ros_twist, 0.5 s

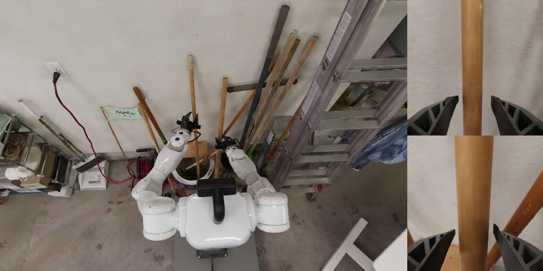R 590 -97 644, 84 35 -40, 31 -94 -17, 49. L 646 72 863, 91 -37 -18, -36 -93 7, 40. Camera -143 42 2003, 49 -2 -87, -6 -100 -1

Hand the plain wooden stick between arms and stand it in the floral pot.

right_twist: {linear: {x: 0.002, y: 0.001, z: -0.002}, angular: {x: 0.00, y: 0.00, z: 0.00}}
right_gripper: {position: 0.050}
left_twist: {linear: {x: -0.042, y: 0.016, z: 0.008}, angular: {x: 0.00, y: 0.00, z: 0.00}}
left_gripper: {position: 0.041}
